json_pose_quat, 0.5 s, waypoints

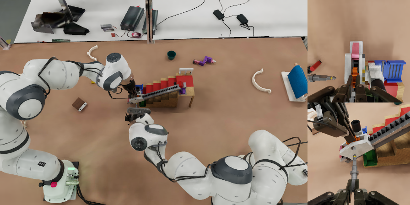R 310 95 112, 71 10 -70, -2 -99 -17, 9. L 433 103 126, -3 -19 -98, 100 -1 -3, 9. Camera -157 -10 1206, 44 0 -90, -2 -100 -1
{"right": {"position": [0.310, 0.095, 0.112], "rotation": [0.074, -0.921, 0.044, -0.380], "gripper": 0.009}, "left": {"position": [0.433, 0.103, 0.126], "rotation": [0.058, 0.707, 0.701, -0.077], "gripper": 0.009}}

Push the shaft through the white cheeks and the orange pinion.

{"right": {"position": [0.327, 0.099, 0.113], "rotation": [0.066, -0.925, 0.043, -0.371], "gripper": 0.000}, "left": {"rotation": [0.057, 0.707, 0.701, -0.078], "gripper": 0.000}}
